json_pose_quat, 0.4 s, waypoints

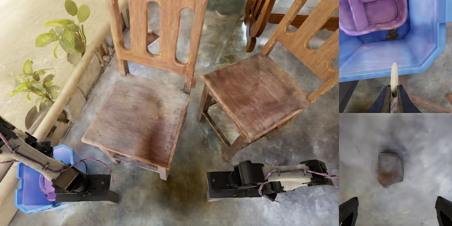R 7 -589 104, 0 -1 -100, -63 -78 1, 80. L 152 541 403, 4 8 -100, 99 16 5, 6. Camera -134 -44 1367, 47 -1 -88, -2 -100 0
{"right": {"position": [0.007, -0.589, 0.104], "rotation": [0.005, 0.943, -0.332, 0.002], "gripper": 0.080}, "left": {"position": [0.152, 0.541, 0.403], "rotation": [0.009, -0.648, -0.760, -0.043], "gripper": 0.006}}

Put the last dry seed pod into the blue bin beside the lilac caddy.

{"right": {"position": [0.001, -0.573, 0.088], "rotation": [-0.011, 0.949, -0.316, -0.011]}, "left": {"position": [0.135, 0.535, 0.395], "rotation": [0.005, -0.617, -0.787, 0.001], "gripper": 0.002}}
